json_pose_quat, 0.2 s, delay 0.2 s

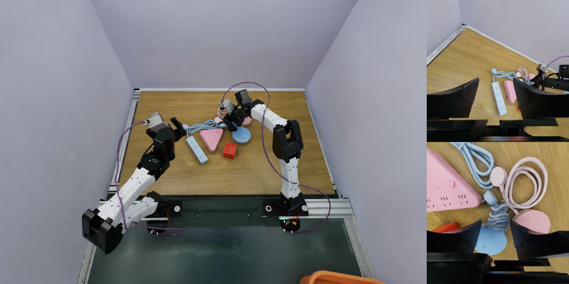R 455 -67 53, 25 48 -84, 87 -48 -1, 71. L 313 234 244, 97 16 -21, 22 -91 36, 82. Camera -162 59 955, 49 -2 -87, -1 -100 1
{"right": {"position": [0.455, -0.067, 0.053], "rotation": [0.147, -0.827, -0.486, -0.240], "gripper": 0.071}, "left": {"position": [0.313, 0.234, 0.244], "rotation": [0.068, 0.750, 0.206, 0.625], "gripper": 0.082}}

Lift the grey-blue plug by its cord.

{"right": {"position": [0.457, -0.069, 0.032], "rotation": [0.136, -0.835, -0.477, -0.239]}}
